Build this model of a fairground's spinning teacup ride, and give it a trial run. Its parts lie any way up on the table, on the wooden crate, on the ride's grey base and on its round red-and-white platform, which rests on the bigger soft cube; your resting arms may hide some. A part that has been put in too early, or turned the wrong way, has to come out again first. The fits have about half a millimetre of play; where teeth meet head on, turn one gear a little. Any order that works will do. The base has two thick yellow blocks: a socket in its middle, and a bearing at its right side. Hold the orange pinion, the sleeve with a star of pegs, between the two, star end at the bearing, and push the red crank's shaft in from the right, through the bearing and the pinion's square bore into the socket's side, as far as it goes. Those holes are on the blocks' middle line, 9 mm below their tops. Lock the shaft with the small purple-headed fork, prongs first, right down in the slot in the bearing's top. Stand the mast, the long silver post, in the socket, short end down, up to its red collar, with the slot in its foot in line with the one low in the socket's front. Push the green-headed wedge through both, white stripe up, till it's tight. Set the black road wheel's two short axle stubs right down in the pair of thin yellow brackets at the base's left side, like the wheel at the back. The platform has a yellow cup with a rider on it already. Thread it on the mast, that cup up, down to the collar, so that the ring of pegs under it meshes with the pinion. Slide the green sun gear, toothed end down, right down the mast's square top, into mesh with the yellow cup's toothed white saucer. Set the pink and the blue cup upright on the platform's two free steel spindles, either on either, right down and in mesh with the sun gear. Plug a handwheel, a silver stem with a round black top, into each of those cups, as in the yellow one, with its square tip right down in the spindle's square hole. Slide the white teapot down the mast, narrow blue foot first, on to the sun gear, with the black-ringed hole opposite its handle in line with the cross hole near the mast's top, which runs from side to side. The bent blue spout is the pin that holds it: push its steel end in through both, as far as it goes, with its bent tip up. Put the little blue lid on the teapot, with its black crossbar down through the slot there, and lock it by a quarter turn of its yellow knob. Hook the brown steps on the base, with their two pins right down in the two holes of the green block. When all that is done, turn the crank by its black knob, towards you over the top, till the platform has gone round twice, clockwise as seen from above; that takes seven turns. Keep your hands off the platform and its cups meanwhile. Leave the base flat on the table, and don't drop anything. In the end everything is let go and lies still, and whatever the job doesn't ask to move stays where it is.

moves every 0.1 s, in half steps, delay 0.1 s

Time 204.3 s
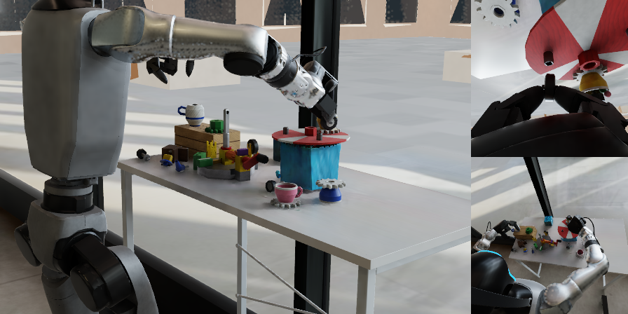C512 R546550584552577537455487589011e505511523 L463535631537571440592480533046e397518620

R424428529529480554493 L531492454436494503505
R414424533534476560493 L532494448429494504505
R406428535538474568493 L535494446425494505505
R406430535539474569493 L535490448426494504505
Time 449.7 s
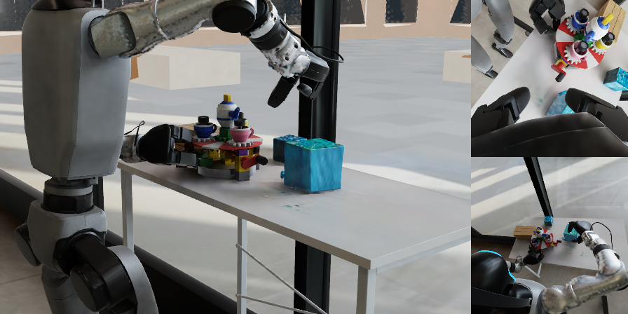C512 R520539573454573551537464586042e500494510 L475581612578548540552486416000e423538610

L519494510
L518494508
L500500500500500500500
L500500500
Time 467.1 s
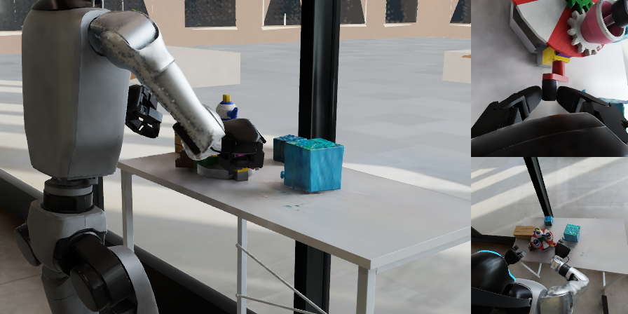C512 R506577589518571568574445538016e486546527 L452567621562574526571461442000e401517622

R519530510e488510511
R527526513e491506514
R534516518
R538508520
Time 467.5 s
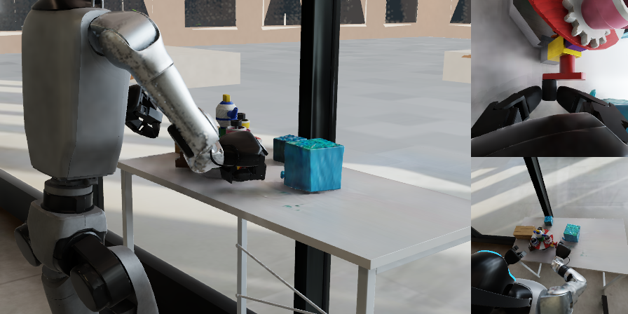C512 R509582591518571569574444538016e485547528 L452567621562574526571461442000e401517622

R541494520
R538484520
R530472516
R525464513
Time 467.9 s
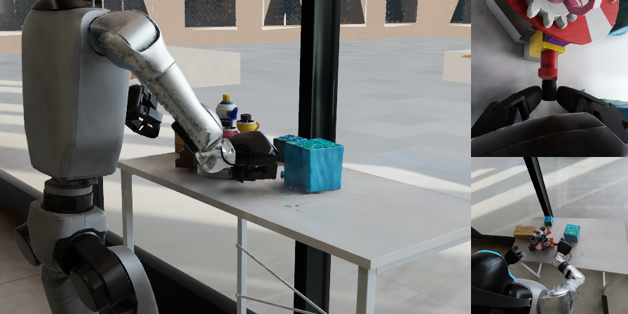C512 R514582594518571568573444538016e486546531 L452567621562574526571461442000e401517622

R517456507
R507450505
R494454500
R485460495
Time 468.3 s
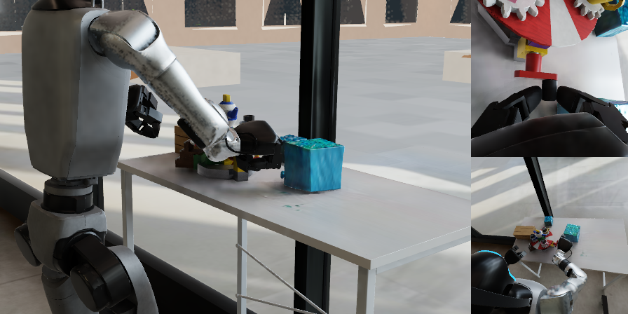C512 R516576594518571568573444539016e488544530 L452567621562574526571461442000e401517622

R475472490
R470482487
R470496487
R471508485
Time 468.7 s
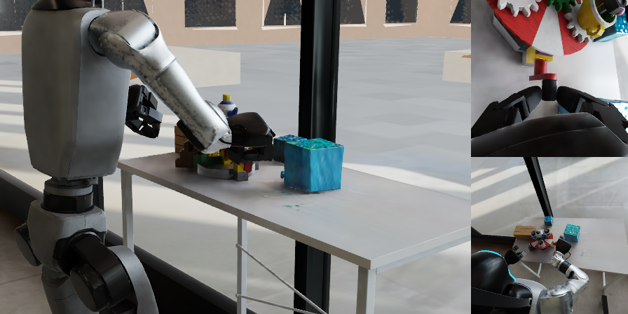C512 R511572592519570569573444538016e488545528 L452567621562574526571461442000e401517622

R479520489
R485528492
R497532500
R507532505
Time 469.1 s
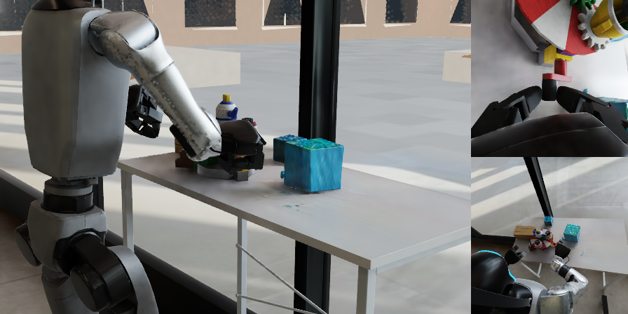C512 R507577590518571568574445538016e485547526 L452567621562574526571461442000e401517622

R518530511
R526526514
R536516519
R538506522
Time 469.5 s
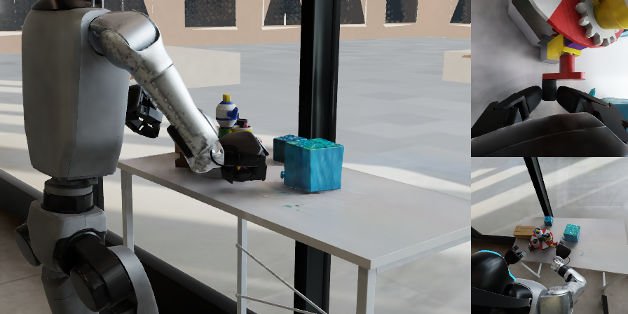C512 R509582591518571568574444538016e484547528 L452567621562574526571461442000e401517622

R536494519
R530488516
R522486513
R519484510
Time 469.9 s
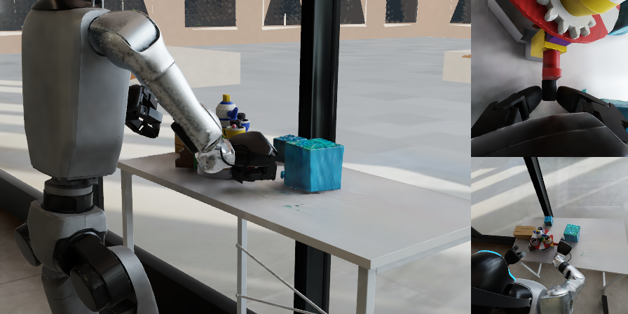C512 R514582593518570569573444538016e486546531 L452567621562574526571461442000e401517622

R514488507
R511488506
R510490505
R510490505
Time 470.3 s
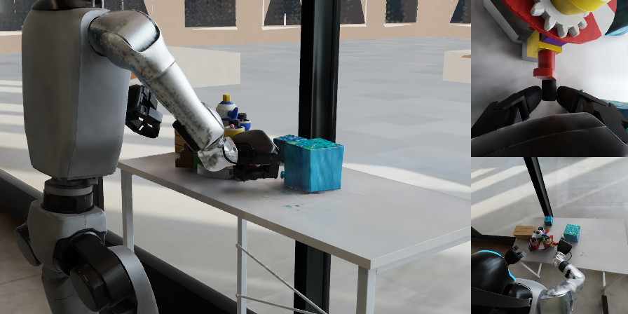C512 R515582594518571568573444539016e486545531 L452567621562574526571461442000e401517622

R510490505
R510490505
R508492503
R505494503
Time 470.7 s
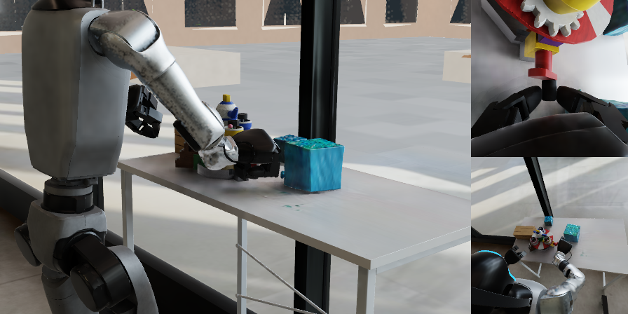C512 R515581594518571568574444538016e487545531 L452567621562574526571461442000e401517622

R504496502
hold
hold
hold
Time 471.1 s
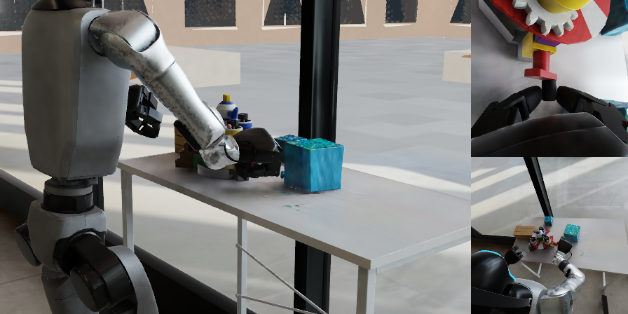C512 R516581594518570569574444538016e487545532 L452567621562574526571461442000e401517622

R503494500
R505490503
R507480502
R507474502
R499466498
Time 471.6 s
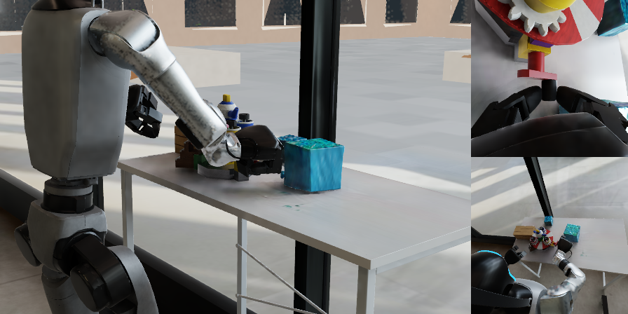C512 R517578595518570569574444538016e488544531 L452567621562574526571461442000e401517622

R493464495
R481466490
R473470487
R467482484
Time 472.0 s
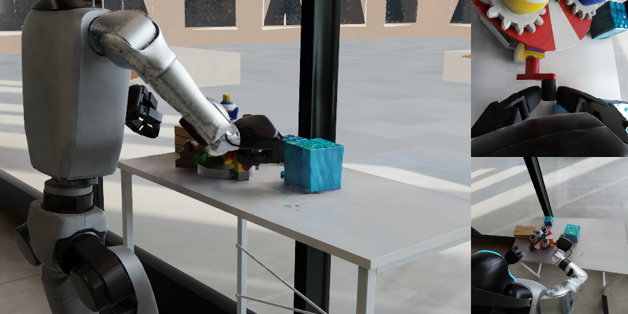C512 R515573594518571568574444538016e489543530 L452567621562574526571461442000e401517622

R463494482
R464508483
R467518484
R475528490
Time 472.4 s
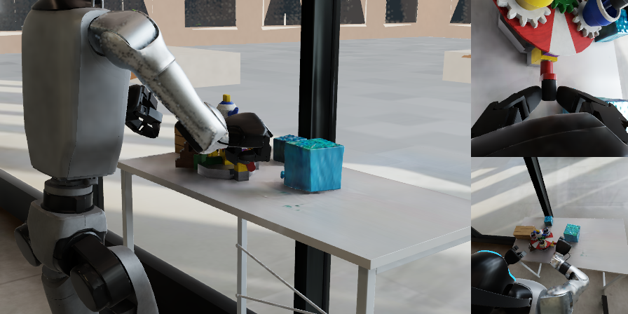C512 R510573591519570569574444537016e487545527 L452567621562574526571461442000e401517622

R481536493
R492544497
R497552500495498504490
R510546505494498502490
